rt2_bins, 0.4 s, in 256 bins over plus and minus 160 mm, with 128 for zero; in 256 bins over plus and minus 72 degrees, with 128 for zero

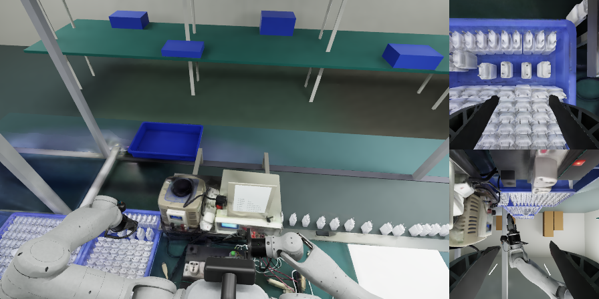R 241 19 267, 0 97 -26, -100 0 0, 70. L 326 468 175, 20 0 -98, 1 -100 0, 69. Camera -110 6 1178, 70 4 -71, 8 -100 2

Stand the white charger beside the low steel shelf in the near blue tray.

1 128 128 128 128 128 128 37 128 128 128 128 128 128 38
